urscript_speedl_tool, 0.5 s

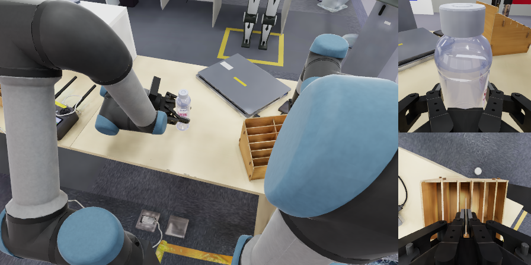R 298 606 520, 0 100 0, 16 0 -99, 3. L -46 681 655, 91 42 -4, -5 0 -100, 55. Camera 753, 0 77 64, 100 0 0

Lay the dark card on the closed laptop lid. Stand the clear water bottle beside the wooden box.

speedl(in_tool([0.000, 0.001, -0.062, 0.01, 0.00, 0.00]), a=5) # right
rq_move(255) # right
speedl(in_tool([0.011, 0.000, -0.004, 0.00, 0.00, 0.00]), a=5) # left
rq_move(247) # left
